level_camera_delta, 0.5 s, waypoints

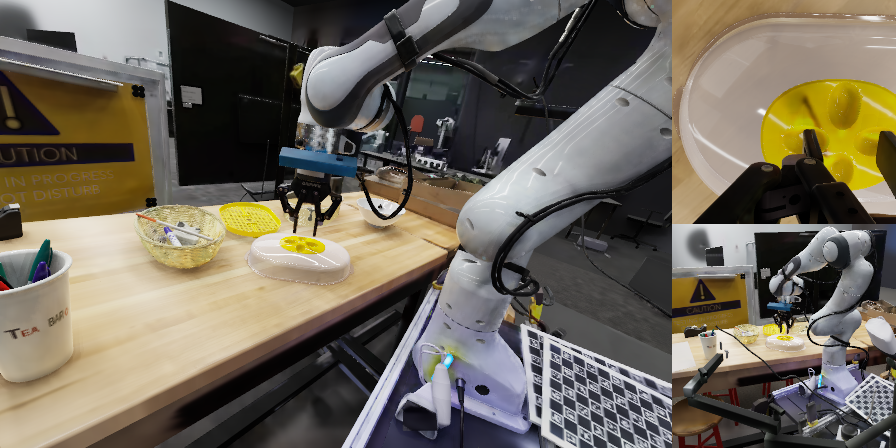R -30 241 560, -1 100 -2, -100 -1 -1, 39. Camera 334, 6 36 93, 99 -16 0

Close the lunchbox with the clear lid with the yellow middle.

R497537510502496499501
